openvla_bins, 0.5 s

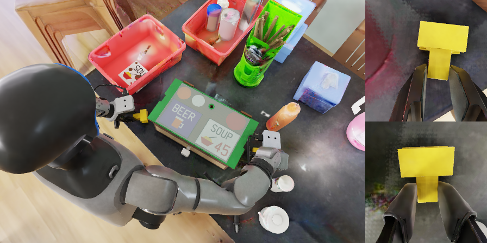R 260 128 791, 5 10 99, 98 17 -6, 20. L -175 -19 848, 61 15 78, 19 92 -33, 21. Camera 809, -1 -35 -94

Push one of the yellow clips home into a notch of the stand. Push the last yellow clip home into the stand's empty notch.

127 128 128 128 128 128 12 128 128 128 128 128 128 14
